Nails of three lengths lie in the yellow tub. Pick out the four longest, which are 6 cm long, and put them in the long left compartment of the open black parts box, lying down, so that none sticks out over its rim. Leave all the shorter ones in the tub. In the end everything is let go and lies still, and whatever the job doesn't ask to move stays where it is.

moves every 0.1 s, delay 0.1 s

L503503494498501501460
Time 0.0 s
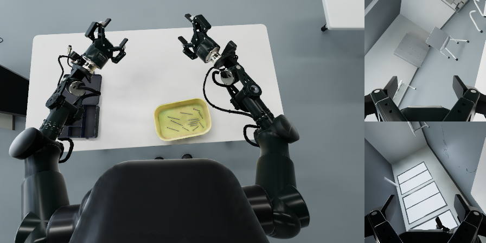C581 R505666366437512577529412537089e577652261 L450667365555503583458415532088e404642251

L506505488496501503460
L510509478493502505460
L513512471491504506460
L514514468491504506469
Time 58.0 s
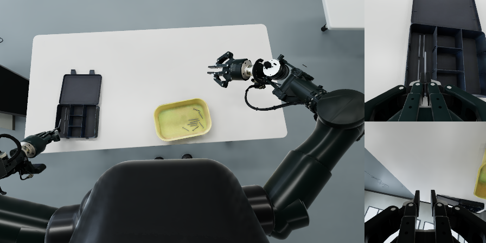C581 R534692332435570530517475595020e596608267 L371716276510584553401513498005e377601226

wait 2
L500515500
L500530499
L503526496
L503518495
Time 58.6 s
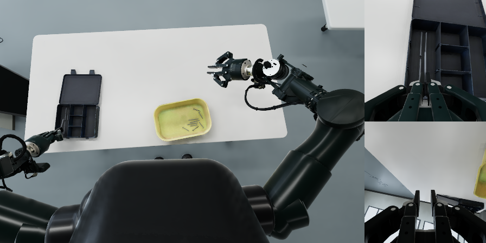C581 R534692332435570530517475595020e596608267 L370721277510584554401513497005e377605229

L500515499
L501510499500501500514
L501504499500501500507
hold
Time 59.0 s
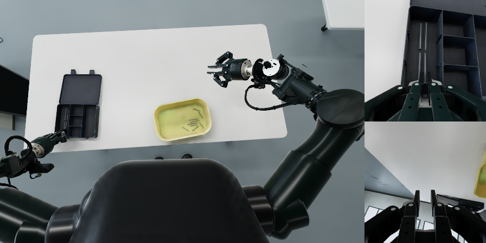C581 R534692332435570530517475595020e596608267 L371727275510584553401514498011e378611231

hold
hold
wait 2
L500492500
L500484500
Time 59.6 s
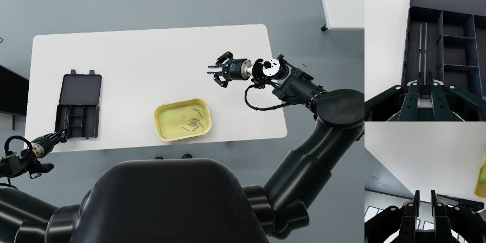C581 R534692332435570530517475595020e596608267 L371727275510584553401513498012e378611231

L496466499
L494452498
L485446497502499500518
L480446495502498500518
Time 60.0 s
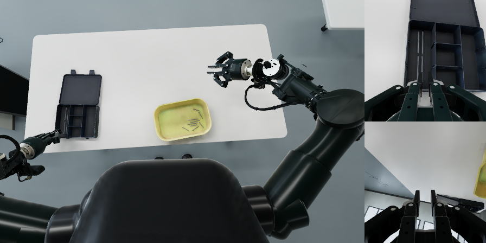C581 R534692332435570530517475595020e596608267 L370713273512585551401514500016e377599223

L486468497502498501511
L495487504503499500500
hold
hold
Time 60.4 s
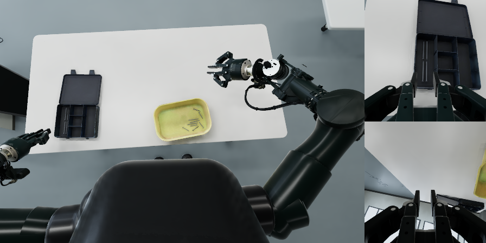C581 R534692332435570530517475595020e596608267 L366702273511584553401514499030e376592212

hold
hold
hold
hold
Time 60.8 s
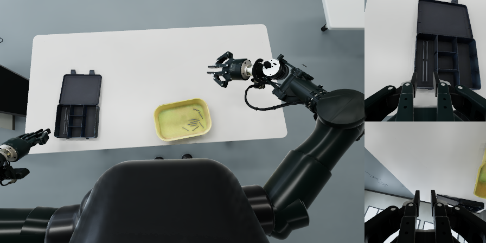C581 R534692332435570530517475595020e596608267 L366702273511584553401514499030e376592212

hold
hold
hold
hold
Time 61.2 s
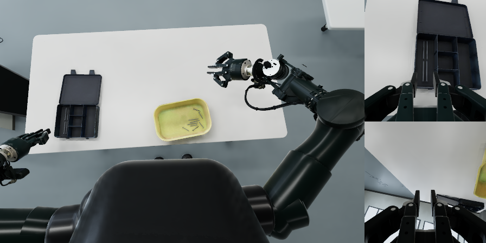C581 R534692332435570530517475595020e596608267 L366702273511584553401514499030e376592212

hold
hold
hold
hold
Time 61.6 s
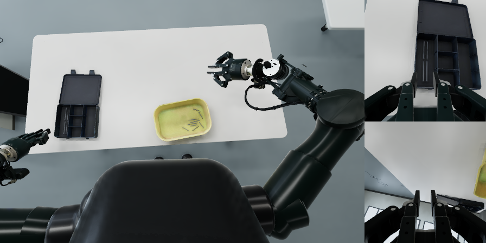C581 R534692332435570530517475595020e596608267 L366702273511584553401514499030e376592212

done
